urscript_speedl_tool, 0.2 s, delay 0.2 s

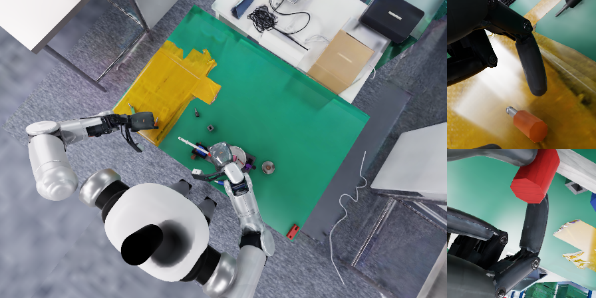R -52 964 103, -20 95 26, -27 -30 91, 18, tips 70 131 57, 54 126 141, 33 96 74, 11 104 76, -12 113 68. L -368 1076 255, 12 98 15, -98 10 16, 42, tips 51 -123 96, 3 -141 151, -10 -96 73, -31 -98 75, -50 -97 68. Camera 1117, 1 99 13, 100 -1 0

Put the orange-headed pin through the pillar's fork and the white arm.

speedl(in_tool([0.000, 0.000, 0.000, 0.00, 0.00, 0.00]), a=5) # right
rq_move(233) # right
set_thumb([0.000, 0.000, 0.000]) # right
set_index([0.000, 0.000, 0.000]) # right
set_middle([0.000, 0.000, 0.000]) # right
set_ring([0.000, 0.000, 0.000]) # right
set_little([0.000, 0.000, 0.000]) # right
speedl(in_tool([-0.014, 0.001, 0.032, 0.00, 0.01, 0.03]), a=5) # left
rq_move(179) # left
set_thumb([-0.008, -0.008, -0.016]) # left
set_index([0.001, 0.010, -0.004]) # left
set_middle([0.000, 0.000, 0.000]) # left
set_ring([0.000, 0.000, 0.000]) # left
set_little([0.000, 0.000, 0.000]) # left
